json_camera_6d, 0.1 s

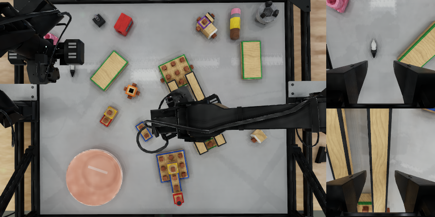R 75 26 654, 0 1 100, -90 43 0, 45. L -295 -145 606, 4 0 100, 100 0 -4, 38. Camera 716, -1 -1 -100
{"right": {"position": [0.075, 0.026, 0.654], "rotation": [0.426, 0.905, -0.008, -0.905, 0.426, -0.004], "gripper": 0.045}, "left": {"position": [-0.295, -0.145, 0.606], "rotation": [0.004, -1.000, 0.002, 0.999, 0.004, -0.038], "gripper": 0.038}}

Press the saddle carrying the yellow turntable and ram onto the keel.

{"right": {"position": [0.076, 0.032, 0.608], "rotation": [0.428, 0.904, 0.014, -0.904, 0.428, -0.016], "gripper": 0.047}, "left": {"position": [-0.262, -0.143, 0.570], "rotation": [-0.045, -0.998, 0.038, 0.996, -0.048, -0.078], "gripper": 0.047}}
